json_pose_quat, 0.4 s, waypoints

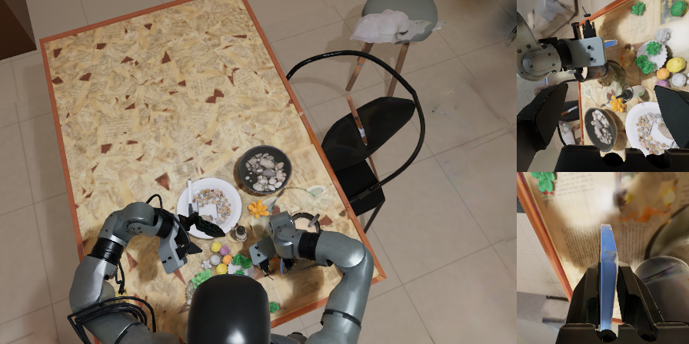R 242 -110 66, -22 -16 -96, 94 22 -26, 12. L 252 82 205, -11 -74 -66, -19 67 -72, 81. Camera -2 -27 1080, 44 0 -90, -1 -100 0
{"right": {"position": [0.242, -0.110, 0.066], "rotation": [0.038, -0.609, -0.781, 0.135], "gripper": 0.012}, "left": {"position": [0.252, 0.082, 0.205], "rotation": [0.091, 0.067, -0.909, 0.401], "gripper": 0.081}}

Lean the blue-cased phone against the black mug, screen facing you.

{"right": {"position": [0.253, -0.109, 0.050], "rotation": [0.034, -0.609, -0.781, 0.133], "gripper": 0.000}, "left": {"gripper": 0.082}}
